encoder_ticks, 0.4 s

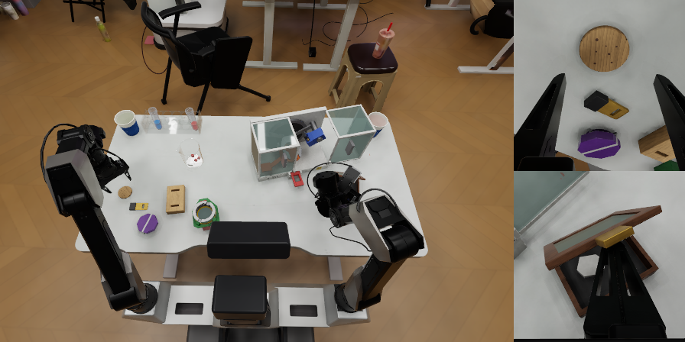R joints 20 103 -30 -27 -52 37, 349 -349 79, 69 -59 -41, -65 -76 1, 0. L joints 20 129 -110 74 -2 -23, 347 444 60, -1 0 -100, 68 -73 0, 68. Camera -93 -26 896, 51 -1 -86, 0 -100 1
2275,3217,1702,1743,1461,2467,0,2276,3517,797,2885,2029,1784,68

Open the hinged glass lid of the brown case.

2222,3266,1586,1753,1499,2417,0,2276,3517,797,2885,2029,1784,68
